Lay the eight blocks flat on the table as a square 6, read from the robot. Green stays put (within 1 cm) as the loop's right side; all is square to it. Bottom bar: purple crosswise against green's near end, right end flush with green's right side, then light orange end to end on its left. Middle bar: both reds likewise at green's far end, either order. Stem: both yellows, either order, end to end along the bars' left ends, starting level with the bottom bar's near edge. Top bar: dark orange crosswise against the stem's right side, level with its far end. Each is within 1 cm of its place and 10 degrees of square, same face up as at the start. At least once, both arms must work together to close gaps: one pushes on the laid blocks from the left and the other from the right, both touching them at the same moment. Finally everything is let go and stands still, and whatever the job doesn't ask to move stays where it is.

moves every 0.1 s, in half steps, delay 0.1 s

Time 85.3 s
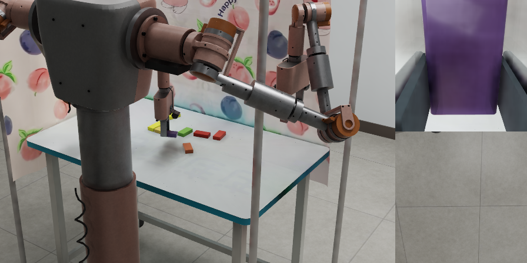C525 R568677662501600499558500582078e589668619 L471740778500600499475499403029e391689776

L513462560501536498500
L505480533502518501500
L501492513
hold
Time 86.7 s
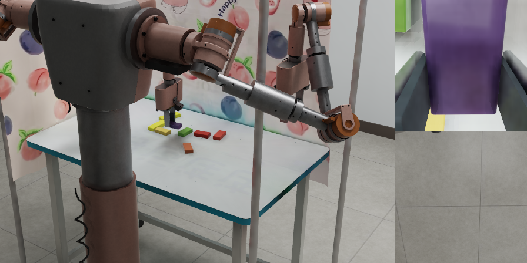C525 R568677662501600499558500582078e589668619 L474743792501600499449500414029e392681785

L502524515500510500500e502506492
L503524513500508500500e503506490
L502526507500508500500
L501528504500508500500
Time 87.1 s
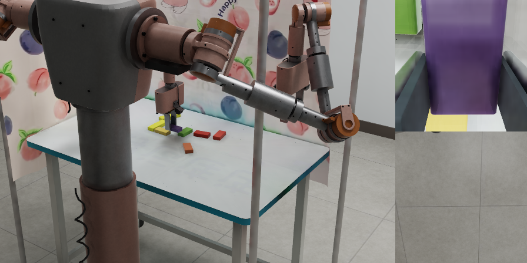C525 R568677662501600499558500582078e589668619 L474747795501600499444500417029e392682785

L499526504
L499526502
L501522504
L502518507
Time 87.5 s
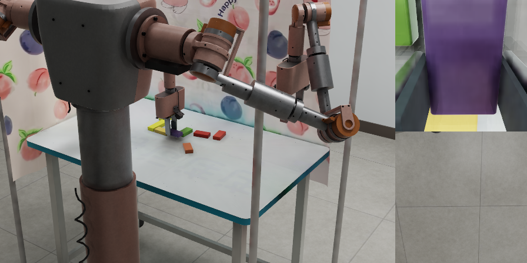C525 R568677662501600499558500582078e589668619 L474752795501600499442500418029e392682785

L503512505
L503508505
L501504502500500500514e505504491
L500500500500502500510e503506490
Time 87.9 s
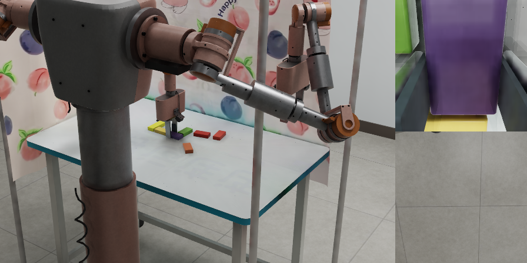C525 R568677662501600499558500582078e589668619 L475754796501600499442500419037e393682784

hold
hold
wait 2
L500490500
L500478500
